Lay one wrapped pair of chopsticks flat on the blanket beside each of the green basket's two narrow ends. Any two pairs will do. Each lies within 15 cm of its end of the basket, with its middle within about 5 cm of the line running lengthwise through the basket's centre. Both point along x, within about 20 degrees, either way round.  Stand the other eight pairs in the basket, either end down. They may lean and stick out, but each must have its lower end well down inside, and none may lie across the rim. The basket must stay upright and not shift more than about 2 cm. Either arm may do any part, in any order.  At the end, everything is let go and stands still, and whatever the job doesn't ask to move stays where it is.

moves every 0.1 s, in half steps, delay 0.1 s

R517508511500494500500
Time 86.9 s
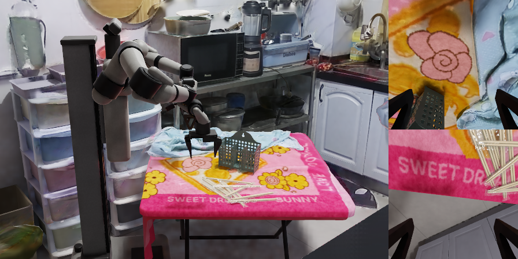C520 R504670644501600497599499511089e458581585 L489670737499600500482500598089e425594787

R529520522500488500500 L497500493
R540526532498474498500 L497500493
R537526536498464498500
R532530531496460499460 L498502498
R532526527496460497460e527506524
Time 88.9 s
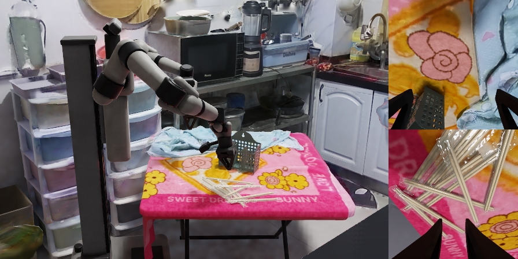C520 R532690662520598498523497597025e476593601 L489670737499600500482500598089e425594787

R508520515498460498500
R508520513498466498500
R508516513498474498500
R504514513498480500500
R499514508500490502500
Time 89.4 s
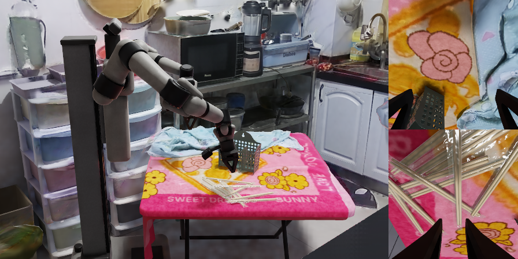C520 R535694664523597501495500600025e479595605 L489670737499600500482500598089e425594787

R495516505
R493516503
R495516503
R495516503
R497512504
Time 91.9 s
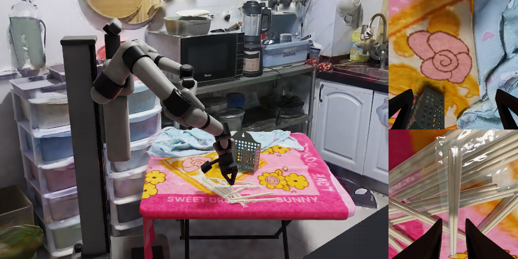C520 R534709666522598502491500600025e481605610 L489670737499600500482500598089e425594787

R502512500
R502510500
R502508500
R502504502
R504502501
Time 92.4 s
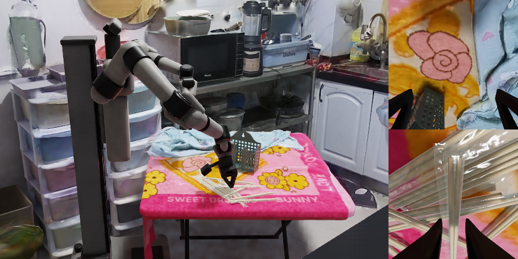C520 R533712665522598502491500600025e481607611 L489670737499600500482500598089e425594787

R504500501500502498475
R504500501500502498475
R502500500500500500488
R500500498500500500492
R500498500500500500492
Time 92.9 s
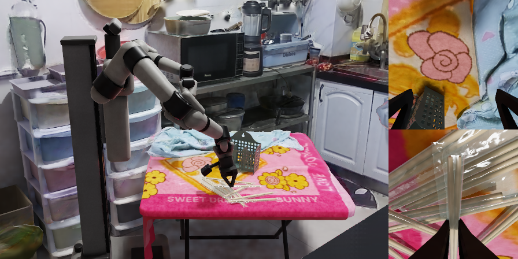C520 R534712665522597502492500600009e481607611 L489670737499600500482500598089e425594787

R500498500500500500492
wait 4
R501474510504504503492
R499450518507510507492
R502438529512520512492
R509436532516526515492
R507444537518528517492
R504448539517528519492
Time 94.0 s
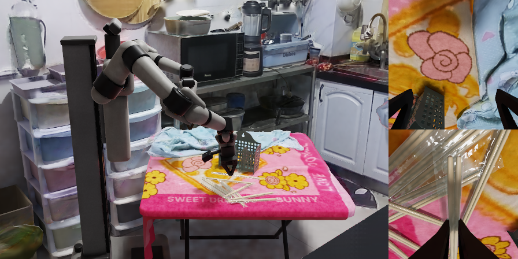C520 R533701673513599511507488599009e481603610 L489670737499600500482500598089e425594787

R508446540517530519492
R510444540519530519492
R512446540520530517492
R515450539518530517492
R515450539517528519492
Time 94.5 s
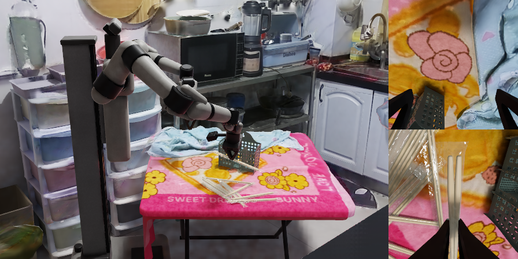C520 R535688684501596526535475590009e482601610 L489670737499600500482500598089e425594787

R516450541519528519492
R516452543519530519492
R516454541519530521492
R518454539519528521492
R520456539519528519492
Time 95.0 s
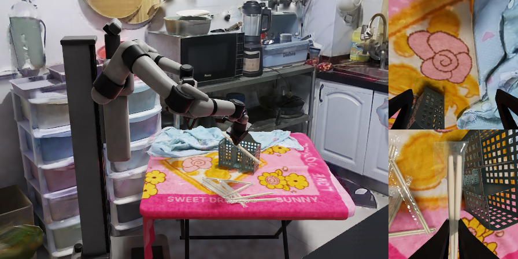C520 R540674694495590544561468573009e483601611 L489670737499600500482500598089e425594787

R519462533517530521492
R520466531519530521492
R521464533519528521492
R521464533519528521492
R524466532519530521492
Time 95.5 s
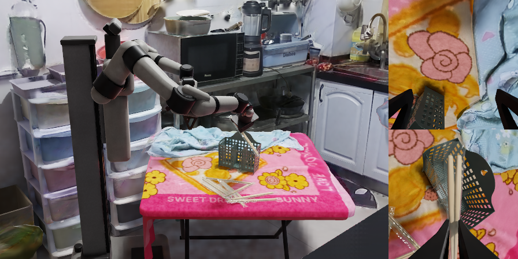C520 R546663702493580560582470549009e484602612 L489670737499600500482500598089e425594787

R526468528519530519492
R524472528521530519492
R524474526521530519492
R525478524521530521492
R525478524519530521492
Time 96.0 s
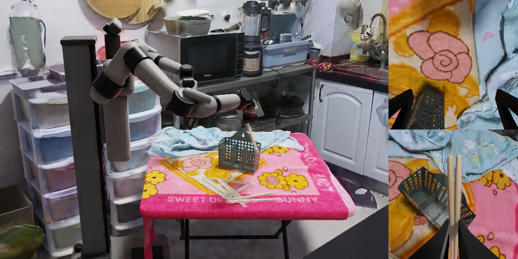C520 R553654709499567574596479521009e485605614 L489670737499600500482500598089e425594787

R525480524519530521492
R523484522521528519492
R522490517519528519492
R518496515517526519492
R512498512512518514492
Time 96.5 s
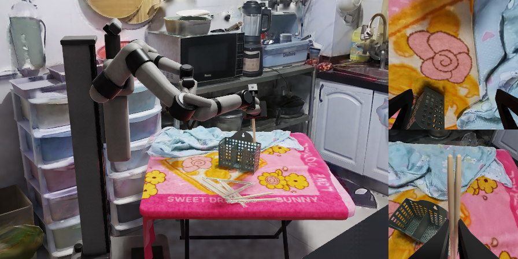C520 R560649713509554584600494493009e485610617 L489670737499600500482500598089e425594787

R508498515509512509492
R506502515507510507492
R504502513507510507492
R504506511507508507492
R505506509505508507492
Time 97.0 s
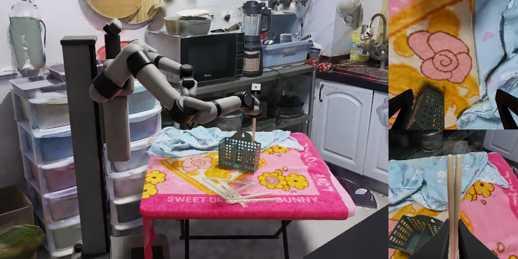C520 R562649716514548587598502483009e485613619 L489670737499600500482500598089e425594787

R506504511505510507492
R505504509505508507492
R501504504503504505492
R500506500
R502506498
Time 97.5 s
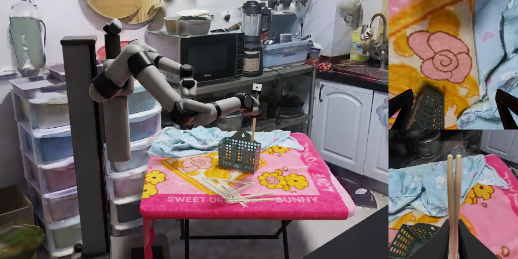C520 R562649718517545588597506478009e485615620 L489670737499600500482500598089e425594787

R500504498
R500504498
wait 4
R501532496
R501560494
R497570493
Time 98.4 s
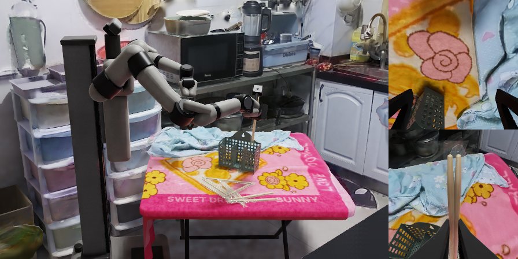C520 R563652718518545587597506477009e485616620 L489670737499600500482500598089e425594787

R495568495
R492560501
R494558501
R492538501
R494530501
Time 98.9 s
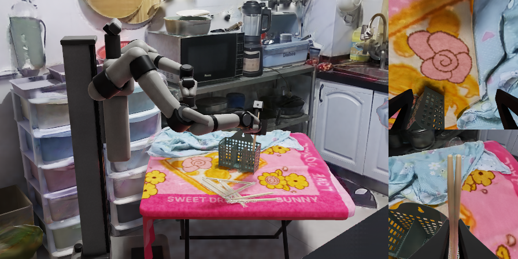C520 R563668715518546587597507476009e483623623 L489670737499600500482500598089e425594787

R495524503
R497526504
R496522501
R496518499
R498512502
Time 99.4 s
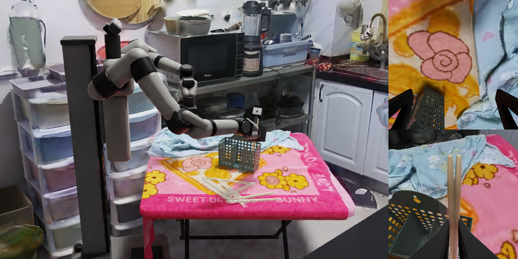C520 R563674715518546587597507476009e483625624 L489670737499600500482500598089e425594787

R499510504
R497510504
R498510502
R498510502
R498506502
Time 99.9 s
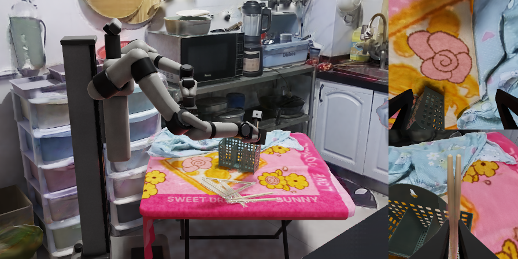C520 R563677714518546587597507476009e482626626 L489670737499600500482500598089e425594787

R495500503500498498522
R497498504500498498522
R497500504500498498518
R497500504
R497498504
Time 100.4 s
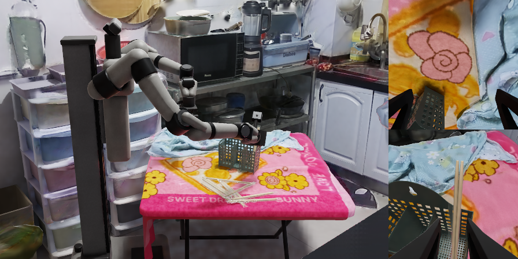C520 R563678714518546587597507476029e482627625 L489670737499600500482500598089e425594787

R497498504
hold
R491490480498498500500
R482482461498496498500
R470490443489488494500
R461506436477482489500
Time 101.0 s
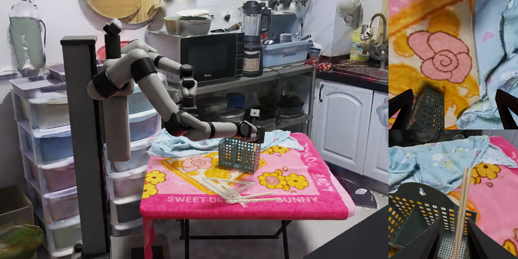C520 R560675711516546587598504480029e481625621 L489670737499600500482500598089e425594787

R455512449474476486500
R464506458474474484500
R468506467474472482500
R466508471474472482500
R466512473476474482500
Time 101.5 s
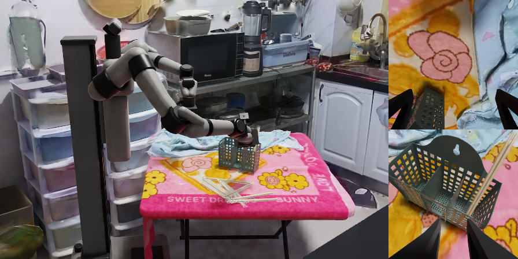C520 R549679701505563578600490502029e479618611 L489670737499600500482500598089e425594787

R468512473476474482500
R469514475474474484500
R469514477474474484500
R471512479476472482500
R473512480476472482500
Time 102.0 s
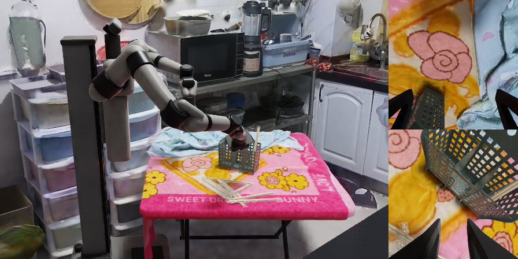C520 R540684696498578563594479528029e479612608 L489670737499600500482500598089e425594787

R475514480474474484500
R474512482474474484500
R476510482476474482500
R479510481476474482500
R480512483474474484500
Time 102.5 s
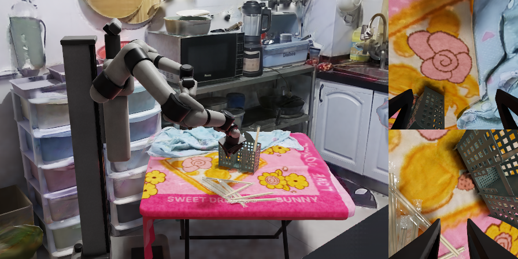C520 R533689692498590544581476554029e480607607 L489670737499600500482500598089e425594787

R482510485474474484500
R483508489476474484500
R483508491476472482500
R485508490474474482500
R485508492474474482500
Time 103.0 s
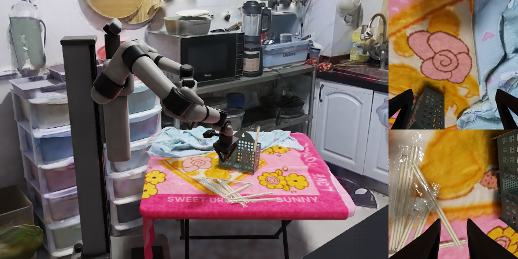C520 R527693687503597523562480576029e481602609 L489670737499600500482500598089e425594787

R489506494476474482500
R489504494476474484500
R491504491476474484500
R493504493476474482500
R493506493478478485500
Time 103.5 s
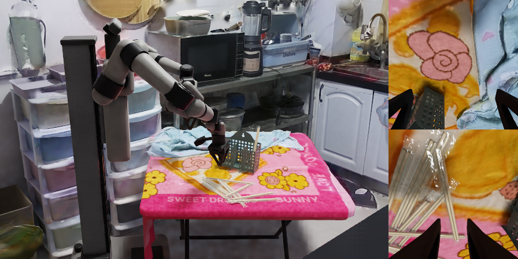C520 R524696685513599503540492591029e483599613 L489670737499600500482500598089e425594787

R492506497484484487500
R496502497489488490500
R498502498495494495500
R502504498
R502508498
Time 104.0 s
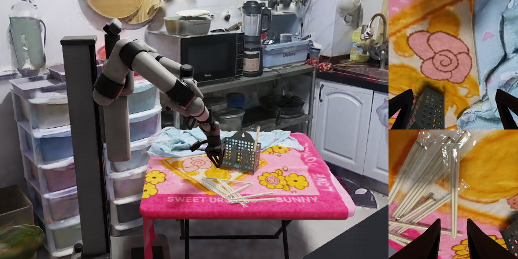C520 R522698684521598495528499596029e484598616 L489670737499600500482500598089e425594787

R502512498
R503512496
R500510498
R500504498
hold
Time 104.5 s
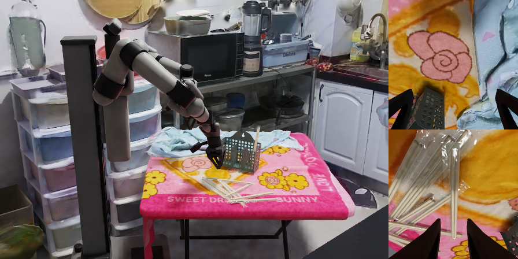C520 R522699684521598495528499596029e484600617 L489670737499600500482500598089e425594787

hold
R502526498
R502546500
R496556501500502500500
R493534505
R499524504
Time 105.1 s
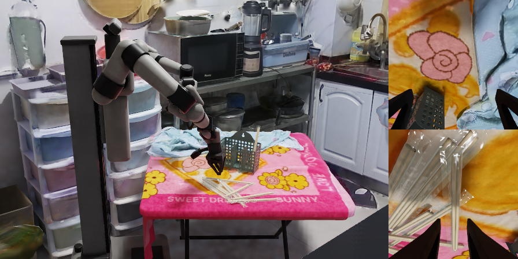C520 R522707684521598494529500596029e484604619 L489670737499600500482500598089e425594787

R502524502
R502524500
R497520504
R499510504
R502508502
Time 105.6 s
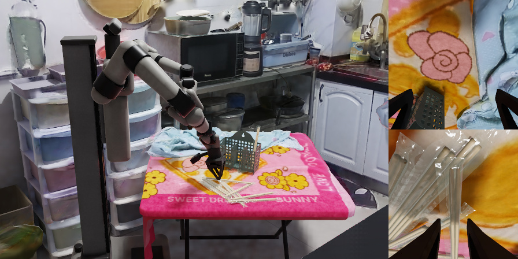C520 R522712684522597494529499596029e484608620 L489670737499600500482500598089e425594787

R501510504
R502512502
R500512502
R501512504
R499508504
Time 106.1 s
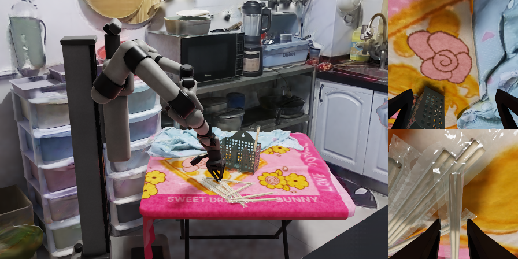C520 R523715684522597494529500596029e484609621 L489670737499600500482500598089e425594787

R499504504
R501500504504500501471
R501500504504500501471
R500502502502500500484
R500500502500500500494
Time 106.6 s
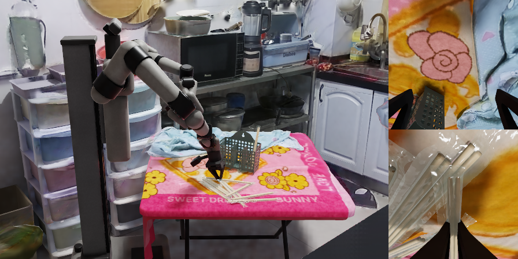C520 R523715685522597495529498596007e484610622 L489670737499600500482500598089e425594787

R500500500500500500494
R500500498500500500495
hold
hold
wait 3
R501474506504504503495
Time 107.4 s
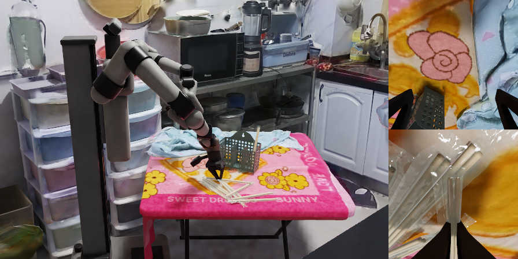C520 R523715685522597495529498596006e484610621 L489670737499600500482500598089e425594787

R502448510507508505495
R507430521515516510495
R521422525521524511495
R520424527522526513495
R517430525522526515495
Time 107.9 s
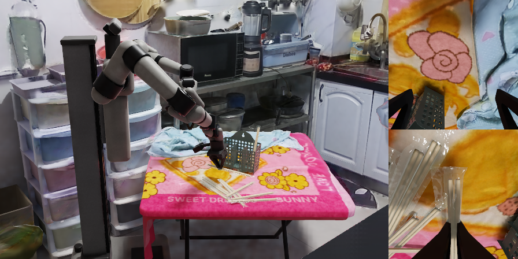C520 R523702691514599506540489591006e484605617 L489670737499600500482500598089e425594787

R519432525522526515495
R521430525522526515495
R523430526522526517495
R523430526524526518495
R524432526524526516495
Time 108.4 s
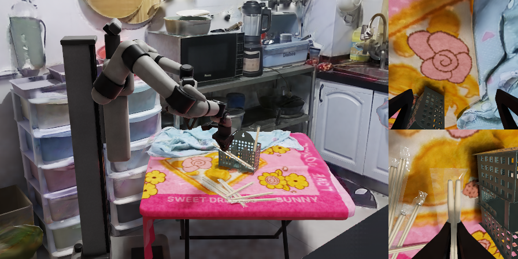C520 R528684699503597526561478576006e484602614 L489670737499600500482500598089e425594787

R523436526522526515495
R524438526522526517495
R523440526524526518495
R525442524524526518495
R525446524524526518495
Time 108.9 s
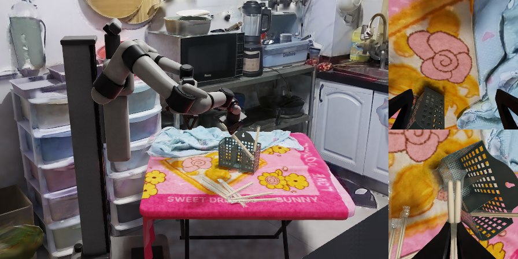C520 R536667706498589545580474555006e484602612 L489670737499600500482500598089e425594787

R527448524524526518495
R529448524524526518495
R528450526526524516495
R530454527526524516495
R531464523524526518495
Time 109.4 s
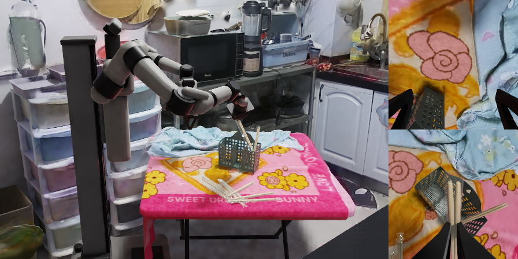C520 R543653711498576564592476531006e484604612 L489670737499600500482500598089e425594787

R531468523523526520495
R531470523524526518495
R531474521524526518495
R527482520526526518495
R530488519525526520495
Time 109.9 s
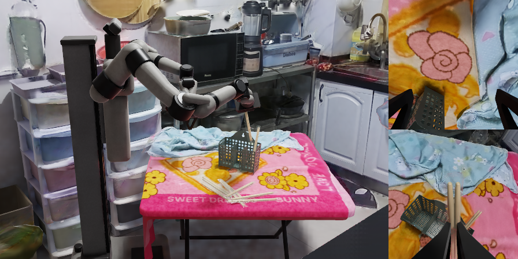C520 R552644717505561579599486505006e485610615 L489670737499600500482500598089e425594787

R528500514523526520495
R525506512522524517495
R513506510514514512495
R507512507509510509495
R509510507507508507495
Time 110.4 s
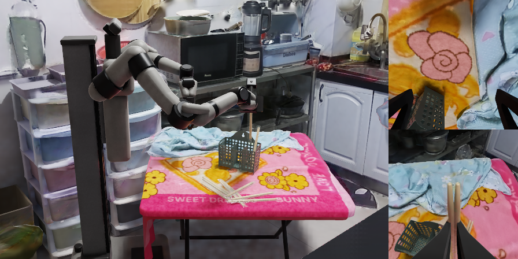C520 R558643719513547587599499486006e484617618 L489670737499600500482500598089e425594787

R509510507507508507495
R507510507507506505495
R505508507507506505495
R505508507507506505495
R505508507507506505495
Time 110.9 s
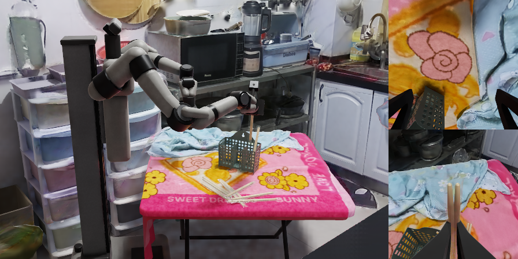C520 R560646720516543589598504480006e483621620 L489670737499600500482500598089e425594787

R505504507506504503495
R503500505
hold
R502496500
hold
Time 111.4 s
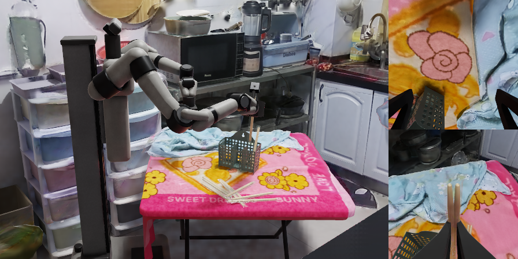C520 R560647721518541589597506478006e483622621 L489670737499600500482500598089e425594787

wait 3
R498500502492500503495
R498500502485500504495
R498520502483500504495
R498538502486498502495
R492570497490500502495
R491582495493500503495
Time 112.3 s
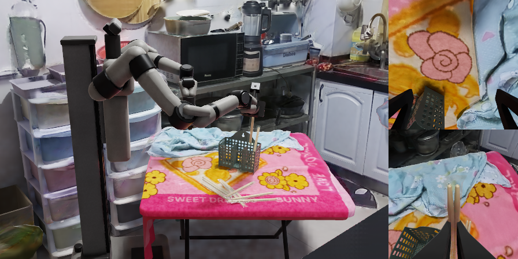C520 R561650721517549585597506477006e485620623 L489670737499600500482500598089e425594787

R490564499
R490560499
R492554501
R490554501
R488540500
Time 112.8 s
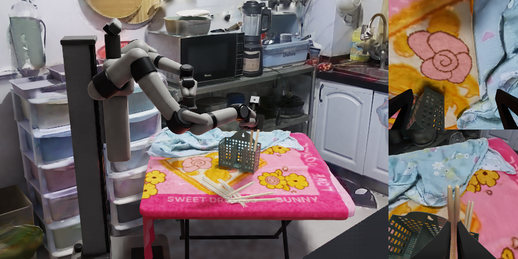C520 R560665720518550584597506476006e483625624 L489670737499600500482500598089e425594787

R490532501
R494528501
R494530501
R492528501
R492524501
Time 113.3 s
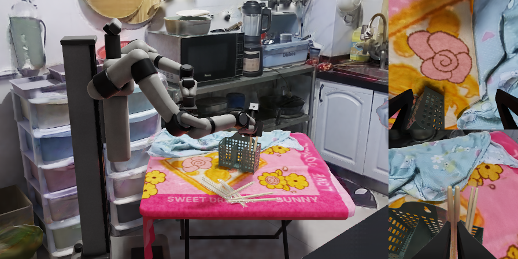C520 R560672720518551584597507476006e482628625 L489670737499600500482500598089e425594787

R492518503
R492516503
R492518501
R494518501
R494518501
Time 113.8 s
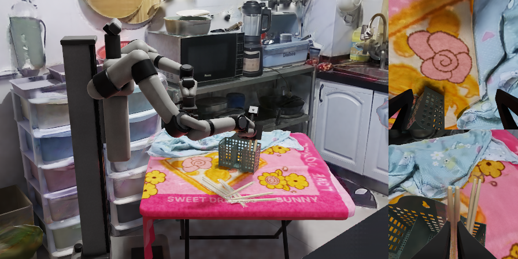C520 R559675719518551584597507476007e481629626 L489670737499600500482500598089e425594787

R493512503500498500524
R493508503500498500524
R494506501498498500519
R496504499
R496504499
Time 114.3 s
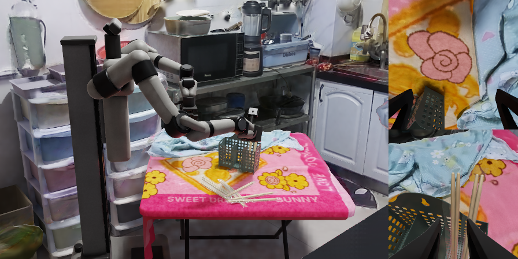C520 R559677720518550585597507476029e481629626 L489670737499600500482500598089e425594787

R496504501
R496502501
hold
hold
hold
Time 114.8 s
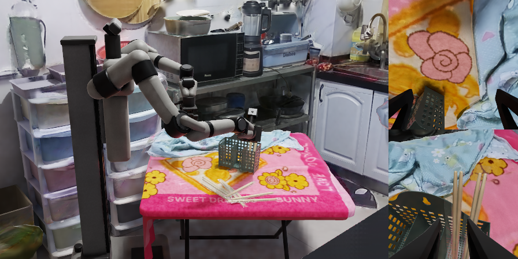C520 R559677720517551584597506476029e481629626 L489670737499600500482500598089e425594787

R497490477
R492480456
R494492428489506504500
R494508416480512509500
R497510437485512506500
R500510443483512506500
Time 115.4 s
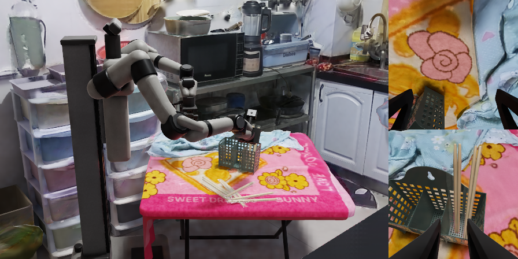C520 R556677708517558580596509473029e479627617 L489670737499600500482500598089e425594787

R499520437476514509500
R501514454483510506500
R503518450483512506500
R498526445478516509500
R497532441472518510500
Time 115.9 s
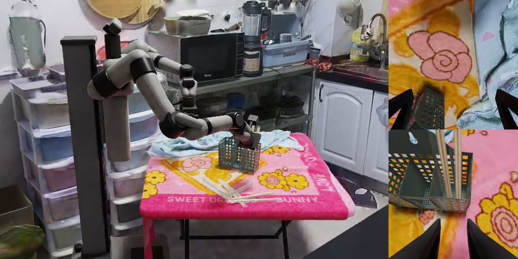C520 R555682695520571568592510462029e478624611 L489670737499600500482500598089e425594787

R500532443472516510500
R499528453472516510500
R503528454472518510500
R502528462474516510500
R501526466474516510500
